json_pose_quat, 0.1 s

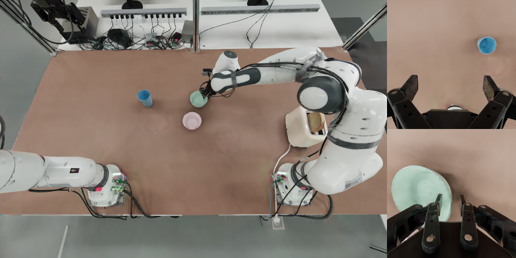R 518 -64 38, -7 26 -96, 26 -93 -27, 30. L 526 501 504, 2 3 -100, -7 -100 -3, 85. Camera -52 19 932, 35 1 -94, 0 -100 -1
{"right": {"position": [0.518, -0.064, 0.038], "rotation": [0.136, -0.981, -0.136, 0.019], "gripper": 0.030}, "left": {"position": [0.526, 0.501, 0.504], "rotation": [0.015, -0.999, 0.033, -0.008], "gripper": 0.085}}

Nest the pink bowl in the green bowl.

{"right": {"position": [0.517, -0.067, 0.046], "rotation": [0.136, -0.981, -0.136, 0.018], "gripper": 0.029}, "left": {"position": [0.523, 0.495, 0.499], "rotation": [0.012, -0.999, 0.029, -0.009], "gripper": 0.045}}
